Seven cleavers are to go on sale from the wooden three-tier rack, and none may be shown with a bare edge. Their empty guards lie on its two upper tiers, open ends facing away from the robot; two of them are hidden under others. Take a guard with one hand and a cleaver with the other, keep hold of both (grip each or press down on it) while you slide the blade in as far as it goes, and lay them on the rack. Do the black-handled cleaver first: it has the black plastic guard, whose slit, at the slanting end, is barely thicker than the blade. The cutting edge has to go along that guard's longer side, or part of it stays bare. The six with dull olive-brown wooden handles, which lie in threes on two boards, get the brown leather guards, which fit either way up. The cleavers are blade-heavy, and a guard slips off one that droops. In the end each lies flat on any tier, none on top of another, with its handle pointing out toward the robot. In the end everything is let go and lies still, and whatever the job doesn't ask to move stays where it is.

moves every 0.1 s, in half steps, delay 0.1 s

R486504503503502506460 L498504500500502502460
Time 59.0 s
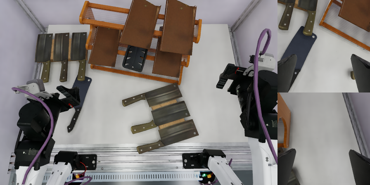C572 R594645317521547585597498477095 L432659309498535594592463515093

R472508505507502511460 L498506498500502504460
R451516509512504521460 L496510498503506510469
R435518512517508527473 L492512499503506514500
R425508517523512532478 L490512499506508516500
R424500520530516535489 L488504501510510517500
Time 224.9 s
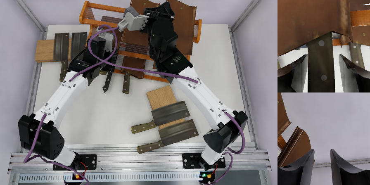C572 R524617371495503600530405505030 L467682353518571568597499475053

R492490485497504492500 L483406449510494499500
R492490485497504492500 L484416441508494499500
R493488487497504492500 L486436441504494500500
R490486485497504492500 L483436431504494500500
R490490483497504490500 L481434426504492500500
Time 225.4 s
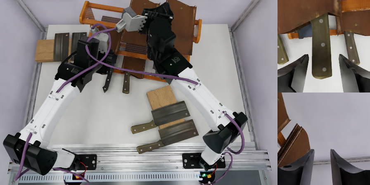C572 R523615369497505600527404506030 L465667343520569569596498474053

R492494485497504490500 L480448436504492502500
R492494483495504490500 L493458426504496500507
R492492483495504490500 L504470421504498498507
R492490485497504492500 L509486429502498498506
R490492483497504492500 L518502422502502498500
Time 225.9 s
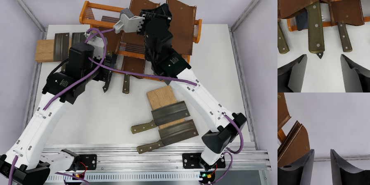C572 R522615367500507600524403507030 L468657330525566570595497468059

R490496483497504490500 L522514421502504498500
R490494483497504490500 L530522417502506498500
R490494481497504490500 L538520420504510496500
R490494481497504490500 L543516425507510493500
R488494479497506490500 L544518431509510491500
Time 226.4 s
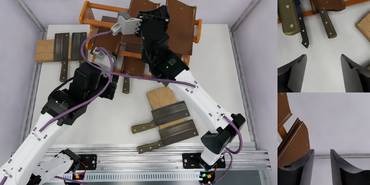C572 R521615365502509600521403508030 L475659316534566567590496457059

R490494483499504492500 L530516457509502491500
R490496483499504492500 L533516463509504489500
R490498483499504492500 L537516464511506489500
R490500481497506492500 L549524451511512487500
R490502483497504492500 L538518462511508489500
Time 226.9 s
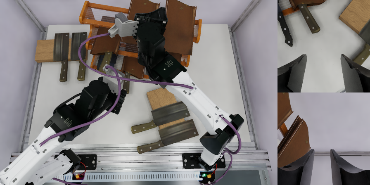C572 R519615363505509599518402508030 L484662304545563563584494446059

R486504481497504492500 L539516466511506487500
R486504479499504492500 L543516468513508485500
R486506477499506490500 L554526457513512485500
R479512474499506490500 L561530448513518485500
R479518472499506490500 L562526452512518483500
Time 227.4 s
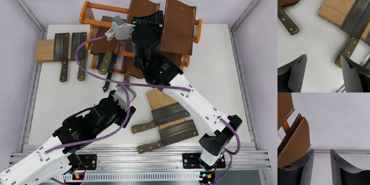C572 R517615360507510599516402509030 L494667293557559556573493432059

R477524472499506488500 L562524456514516481500
R475530470499506488500 L562526456514516481500
R475528468501506490500 L564526454514518481500
R475526466503508492500 L560524458514518481500
R472532463503508492500 L560526458512518481500
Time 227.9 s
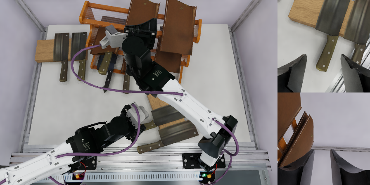C572 R512619355510510599510401509030 L506674281571554546559492419059

R472534459505508491500 L562534456512520483500
R472536459505508493500 L560538458511520485500
R469542455507508493500 L558542454511522487500
R467544449509510493500 L558542454511522485500
R469542455508508495500 L550534459511520485500
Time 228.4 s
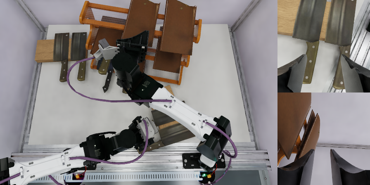C572 R506627348513508599506400507030 L517681271580548536544493411059

R467550453508508495500 L546536459509518487500
R467556451508508495500 L542536462509518487500
R474552456508508495500 L537530466509516489500
R474554460508506495500 L529540469507514491500
R479548466508506495500 L524540474505512493500
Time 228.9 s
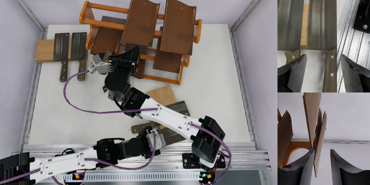C572 R499638339516503599502400502030 L527689263586544525530496405059

R485538471508504497500 L518536478503508494500
R493522491506504499500 L509538485502504500500
R499508508 L501534492
R504500518 L496530496500498502500
R504496522 L494530499
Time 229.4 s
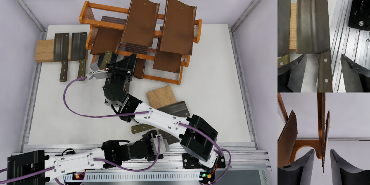C572 R497643337518500598501400499030 L530694260587545521525496403059

R504494524 L492530499500498504500
R502492524 L492530499
R500492524 L490530499500498504500
R496494522 L490528499
R494494521500494496500 L490524499
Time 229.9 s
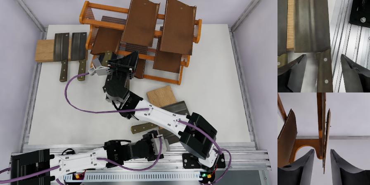C572 R499643340521499598502400499030 L530697260586547520525497403059

R490496517500494496500 L490520499
R489496511500494496500 L490518499
R487496509500494496500 L490516499
R489498507500494496500 L490518499
R489496507500494496500 L488518499
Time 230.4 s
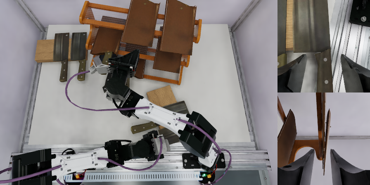C572 R499643341521499598502400499030 L530698260586547520524497403059

R489496507500494496500 L488518499
R489496507500494496500 L488516499
R489496507500494496500 L490516499
R489496507500494496500 L490516499
R491496507498494496500 L490516499
R492498505498496496500 L490516499
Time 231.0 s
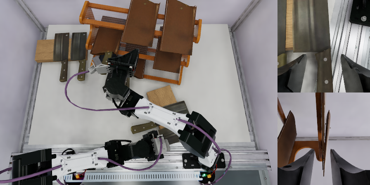C572 R498643342520499598502400499030 L530698260586548520524497403059

R496500504 L490516499
L490514501
L494506503
L498498504
L500496504
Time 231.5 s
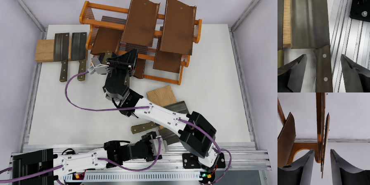C572 R498643342519500598500400500030 L529701259586548520524497403059

L498498504
L498498504
L498498504
L498500504
L498500504
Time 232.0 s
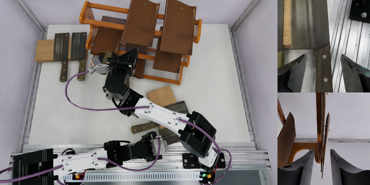C572 R498643342519500598500400500030 L529700259586547520524497403059

L498500504
L498500504
L498500504
R505500526 L494528503499496510500
R509498551 L492558501498496518500
R513498567 L488578499496496524500
R513502571 L486582499496496524500
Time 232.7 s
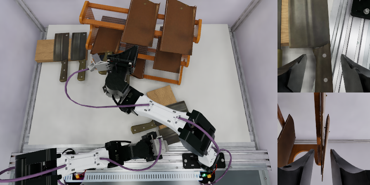C572 R499642348520499598502400499030 L528707259582553519524498403059

R507506554 L486560501496496518500
R498506538 L488544501497496514500
R494504523500494498494 L490532503499496510495
R491502515500494498494 L490526503499496510495
R495500507502496500471 L492518503499496508487
